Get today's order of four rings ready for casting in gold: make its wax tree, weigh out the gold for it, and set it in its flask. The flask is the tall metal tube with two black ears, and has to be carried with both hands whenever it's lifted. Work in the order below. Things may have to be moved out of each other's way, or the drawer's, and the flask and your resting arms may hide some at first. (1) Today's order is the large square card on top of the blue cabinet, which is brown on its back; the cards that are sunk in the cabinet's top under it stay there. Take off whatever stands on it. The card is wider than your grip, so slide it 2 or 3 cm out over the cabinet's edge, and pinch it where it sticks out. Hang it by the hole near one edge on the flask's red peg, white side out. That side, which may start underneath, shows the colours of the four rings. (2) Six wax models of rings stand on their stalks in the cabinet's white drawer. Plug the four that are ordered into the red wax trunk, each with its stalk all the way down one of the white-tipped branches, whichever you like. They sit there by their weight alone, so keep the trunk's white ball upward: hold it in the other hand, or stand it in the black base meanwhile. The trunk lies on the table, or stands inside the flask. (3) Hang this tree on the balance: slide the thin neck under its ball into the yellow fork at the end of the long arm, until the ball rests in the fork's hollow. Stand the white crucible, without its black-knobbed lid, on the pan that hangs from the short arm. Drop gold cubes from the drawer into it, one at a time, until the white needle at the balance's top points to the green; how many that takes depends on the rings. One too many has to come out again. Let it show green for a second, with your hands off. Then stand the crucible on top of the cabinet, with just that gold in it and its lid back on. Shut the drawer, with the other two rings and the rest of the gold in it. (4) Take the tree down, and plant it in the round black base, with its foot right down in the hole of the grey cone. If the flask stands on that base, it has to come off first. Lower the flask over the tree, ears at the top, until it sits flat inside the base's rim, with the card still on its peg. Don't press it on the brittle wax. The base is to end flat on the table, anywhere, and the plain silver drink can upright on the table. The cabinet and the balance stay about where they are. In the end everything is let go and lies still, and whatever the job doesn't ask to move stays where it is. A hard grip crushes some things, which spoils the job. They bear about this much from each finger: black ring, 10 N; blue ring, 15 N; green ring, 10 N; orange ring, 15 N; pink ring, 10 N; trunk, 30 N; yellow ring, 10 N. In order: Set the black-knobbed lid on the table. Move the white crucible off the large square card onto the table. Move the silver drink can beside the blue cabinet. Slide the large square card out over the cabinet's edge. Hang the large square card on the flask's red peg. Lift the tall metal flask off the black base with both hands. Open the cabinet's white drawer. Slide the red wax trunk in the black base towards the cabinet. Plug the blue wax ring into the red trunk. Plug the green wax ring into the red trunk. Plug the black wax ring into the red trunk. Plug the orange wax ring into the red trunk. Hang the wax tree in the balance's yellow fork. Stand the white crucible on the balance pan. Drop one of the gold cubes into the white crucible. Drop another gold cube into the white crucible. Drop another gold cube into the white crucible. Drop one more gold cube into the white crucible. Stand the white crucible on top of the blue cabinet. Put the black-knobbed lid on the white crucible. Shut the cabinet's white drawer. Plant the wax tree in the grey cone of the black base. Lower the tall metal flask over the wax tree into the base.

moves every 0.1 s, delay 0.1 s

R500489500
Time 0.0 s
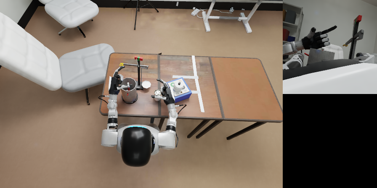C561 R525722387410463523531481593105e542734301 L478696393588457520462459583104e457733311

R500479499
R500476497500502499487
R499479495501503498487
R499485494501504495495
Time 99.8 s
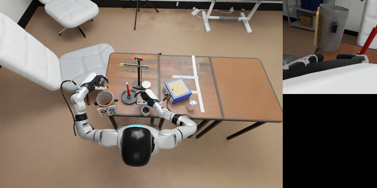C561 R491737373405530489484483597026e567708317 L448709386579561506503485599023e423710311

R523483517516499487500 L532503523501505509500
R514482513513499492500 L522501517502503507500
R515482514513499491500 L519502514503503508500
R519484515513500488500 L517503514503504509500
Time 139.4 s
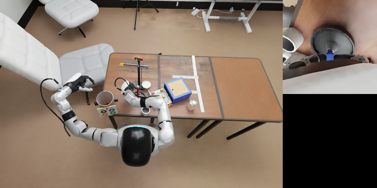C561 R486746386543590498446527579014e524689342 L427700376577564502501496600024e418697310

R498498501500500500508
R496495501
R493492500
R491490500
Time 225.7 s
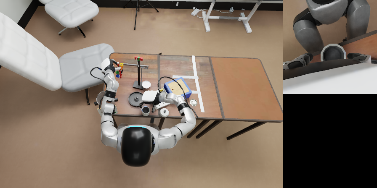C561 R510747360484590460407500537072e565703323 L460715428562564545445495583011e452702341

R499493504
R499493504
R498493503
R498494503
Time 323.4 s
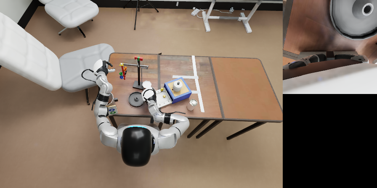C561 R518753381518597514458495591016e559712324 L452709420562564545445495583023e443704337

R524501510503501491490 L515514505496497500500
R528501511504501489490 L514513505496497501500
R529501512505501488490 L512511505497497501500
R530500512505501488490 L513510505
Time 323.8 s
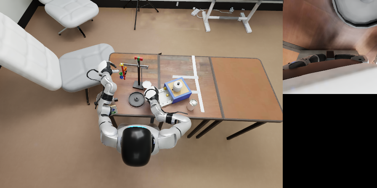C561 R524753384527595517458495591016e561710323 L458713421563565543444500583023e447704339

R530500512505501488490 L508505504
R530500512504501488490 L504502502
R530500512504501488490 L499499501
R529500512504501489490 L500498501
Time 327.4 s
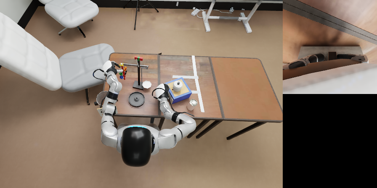C561 R547754392549584524459498591024e566707320 L464717424561565544442499581023e453704341

R482495498502497501500 L508502505
R481494498502497501500 L504501502
R479490498502497501500 L504501502
R477487497502497501500 L506503502
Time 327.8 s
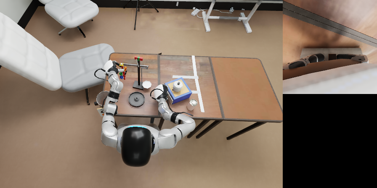C561 R545754391549584523460499592024e565707321 L465717426562565545442499581023e455704341

R475482496503496502500 L506502502
R473477496503496503500 L504500501
R476478498502497507500 L503499501501501499495
R479480501502497510500 L503499500501501499495
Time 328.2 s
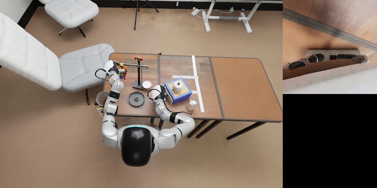C561 R541752387549584521460501592025e565707322 L466718426562565545442499581023e456704342

R483482500499498515500 L503500500500501499492
R483481500497498519500 L503500500500501499492
R482480499496497522500 L502499499500501499494
R481479499496496524500 L502494500500501499495
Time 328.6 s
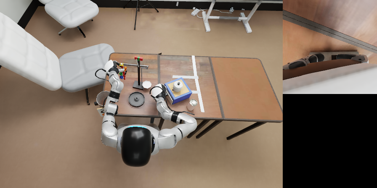C561 R538748385536592515462500592025e567704320 L466718427562564545442499581014e456704342

R483477499496496524500 L501492500500500499495
R482477498495495525500 L500490500500500500495
R483476498495496525500 L499492500500500500495
R486475498496497525500 L499494500500500501495
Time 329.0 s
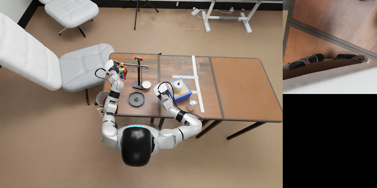C561 R537744383511599506461499592025e572699316 L467716426563564544442500582011e456703342

R486473498496497525500 L499496500501500501506
R489472498496498525500 L499497500
R488471498496497525500 L496496501
R490471498496498525500 L493498502
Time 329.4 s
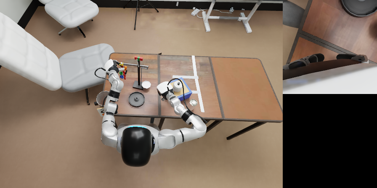C561 R535739380485599496462498592025e575695310 L466715426563564545442500582011e456702342

R491470498496499524500 L491500503
R491470497495499524500 L489502503
R491470498496499523500 L490502502
R493473498496499520500 L490500502
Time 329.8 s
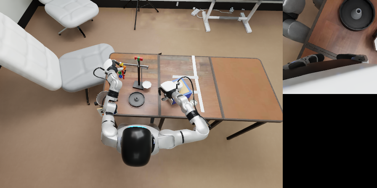C561 R535733377461591487463497593025e576692307 L464715427563564544443499582011e455702342

R494476499497499517500 L492501502
R495480501500500512500 L494502501
R495482502500500511500 L493501501
R495482501500500510500 L492500501
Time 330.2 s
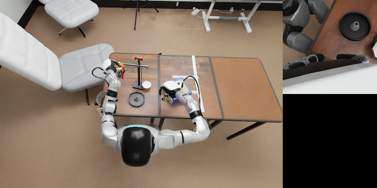C561 R535730375448583481463498593025e576692306 L462716428563564544443499582011e454702342

R495481502499500512500 L490501502
R495481500499500512500 L491502502
R495482501499500511500 L492502501
R495484502501500508500 L494500501
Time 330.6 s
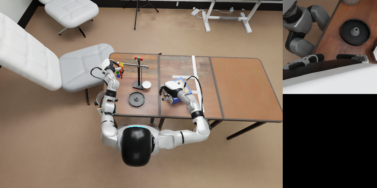C561 R535727374440577478463499593025e576692306 L460716428563564544443500582011e453701342

R495486505502500506500 L496499501
R495487505503500505500 L497500500
R495488506503500504500 L497499500
R495487506504500504500 L497498500
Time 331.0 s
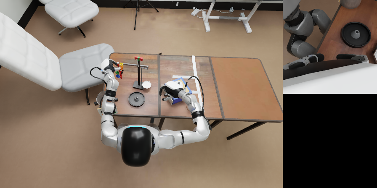C561 R535726373438575476463499593025e576692306 L460717428563564544443500582011e452701342

R496490505503500503500 L498499500
R498493503502501502500
R499496502
R499498501
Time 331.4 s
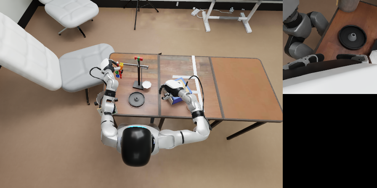C561 R534724374436574478464496593025e576692306 L459716428563564545442499582011e452701342

hold
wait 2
R500496497497499505500 L493502501
R500492494495498510500 L487503502499500500500
R501490493494498511500 L485504497499503500500
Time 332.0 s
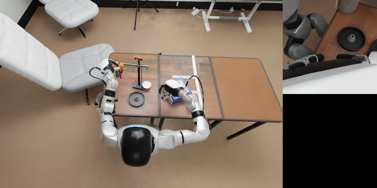C561 R533723374433571477464496593025e576692306 L458716429563564545442499582011e451701341

R502492493494498510500 L488504491498505499500
R501495495496499506500 L491499486500508499500
R500498497498499503500 L494497483501509499500
R500500498 L499500480501510498500
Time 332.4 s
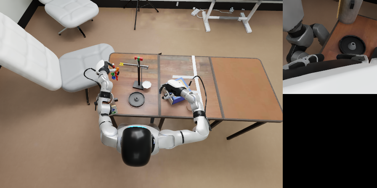C561 R534720373427563473463496593025e576693307 L451719425564565541446501584011e446703339

L502497480502510498500
L502496479502510499500
L504495478502510499500
L512493477502513499500
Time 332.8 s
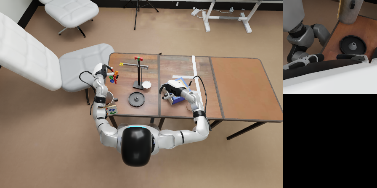C561 R534720373427563473463497593025e576693307 L450719418568564534455500589011e439707333

L518493476502514499500
L526492476502517499500
L530491477502518499500
L532491479502518498500
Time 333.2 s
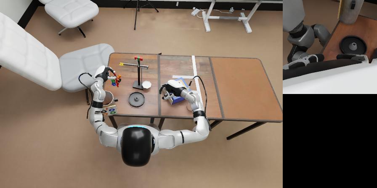C561 R534720373427562472462497593025e576693307 L456718409573565522472499596011e435710329

L532492480501518498500
L531492481501518498500
L530493482501518499500
L531494482501518499500
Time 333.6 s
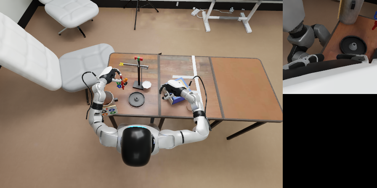C561 R534720373427562472462497593025e576693307 L468716402576564507494497600011e434711327

L532496481500519499500
L533495480500519498500
L535494480500519498500
L534494480500518498500
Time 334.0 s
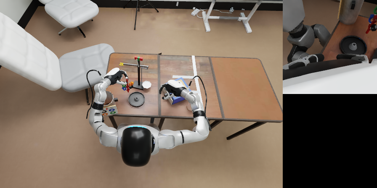C561 R534720373427562472462497593025e576693307 L478716396575565490515497599011e435711328

L531495482500517498500
L522495487500512497500
L518497490500509497500
L516498491500508497500
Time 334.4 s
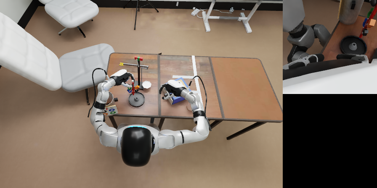C561 R534720373427562472462497593025e576693307 L487715390572566478532497595011e436711329

L513497493500507497500
L510500494499505497500
L507503496499503497500
L506503497499502497500
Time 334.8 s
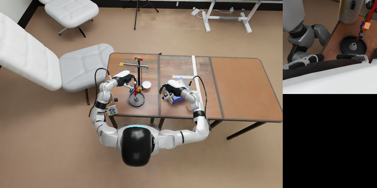C561 R534720373427562472462497593025e576693307 L491716388570566473539497592011e437712329

L503505498499501497500
L502505500500500497500
L501506501500500497500
L500505501500500497500
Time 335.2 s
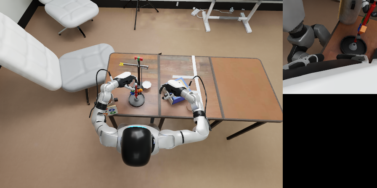C561 R534720373427562472462497593025e576693307 L492719387570566471541497591011e437713329

L500503501499500497500
L500500501499499497500
L500498501499499497500
L500498501499499497500
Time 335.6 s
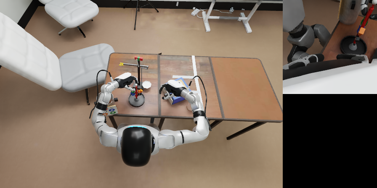C561 R534720373427562472462497593025e576693307 L492720386569566471541496591011e438714328

L500498501499499497500
L499498501499499497500
L498498502
L499498501
L500498500
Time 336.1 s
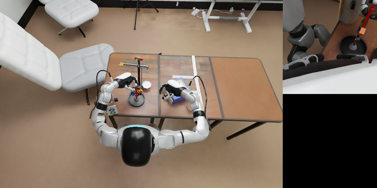C561 R534720373427562472462497593025e576693307 L492721387571565471540497591011e438714328

L501498500
hold
hold
hold
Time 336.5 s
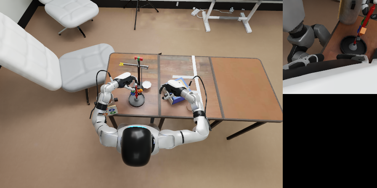C561 R534720373427562472462497593025e576693307 L492720387571564471540496592011e438714328

hold
R500505503503501496495
R500510506506502492495
R500518508510503486500
R501522510512503483500
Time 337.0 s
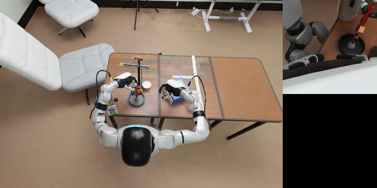C561 R533721374430567476463494593025e576693306 L492720387571564471540497592011e438714328

R501525509511503481495
R502522510511503482495
R503520509510502483492
R504518508509501485492
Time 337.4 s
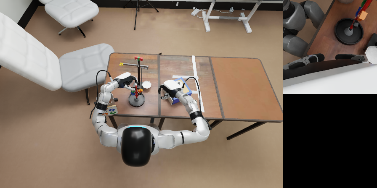C561 R533728377444582487464489593020e576693306 L492720387571564471540496592011e438714328

R504517508509501485500
R503516508509501485500
R503516507508501485495
R503516507508501485495
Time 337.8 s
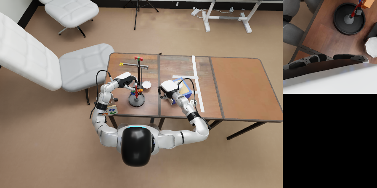C561 R533733379458591496463487592010e576694306 L492720387571564471540496591011e438714328

R503515507508501485496
R503514508509500484500
R504513508509500484500
R504512508509500484500
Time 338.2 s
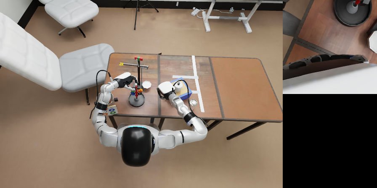C561 R533739381473596502461487591000e575697308 L492720387571564471540496591011e438714328

R504512507509500484506
R503511507509500483500
R503511507509500482500
R503511508509500481500
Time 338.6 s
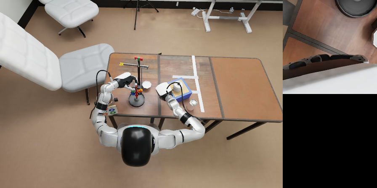C561 R534743383489599509459487590000e574700310 L492720387571564471540496591011e438714328

R505510508509500481500
R502509507509499481500
R503507506509500484500
R505505505508501486500
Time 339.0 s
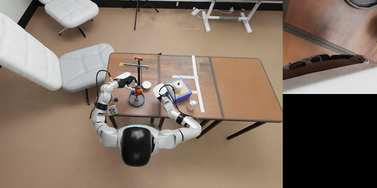C561 R534748385509598516456490589000e571704313 L492720387571564471540496591011e438714328

R503502505507500489500
R501503504506499490500
R501502504506500490500
R501501504506500490500
